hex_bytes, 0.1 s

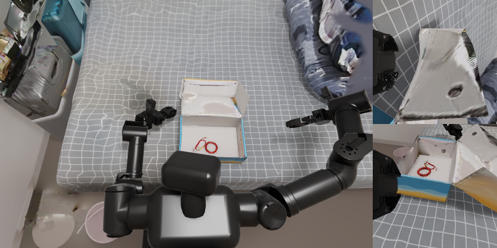R 519 938 436, -71 70 4, 70 70 15, 0. L -60 1123 612, 69 44 58, 71 -26 -65, 0. Camera 1757, 1 91 42, 100 -2 0

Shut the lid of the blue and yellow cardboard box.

800800800800800800FED7F77F27EA8037F780CFFF
